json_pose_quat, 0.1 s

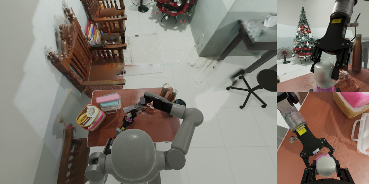R 345 40 199, -22 56 -80, 93 37 0, 42. L 341 45 136, 83 -55 0, -55 -83 0, 53. Camera 75 -38 1291, 41 -1 -91, -6 -100 -2
{"right": {"position": [0.345, 0.040, 0.199], "rotation": [0.261, -0.530, -0.787, -0.178], "gripper": 0.042}, "left": {"position": [0.341, 0.045, 0.136], "rotation": [0.203, 0.678, -0.205, 0.676], "gripper": 0.053}}

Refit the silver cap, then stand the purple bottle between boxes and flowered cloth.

{"right": {"position": [0.342, 0.040, 0.188], "rotation": [0.263, -0.529, -0.788, -0.176], "gripper": 0.000}, "left": {"gripper": 0.013}}
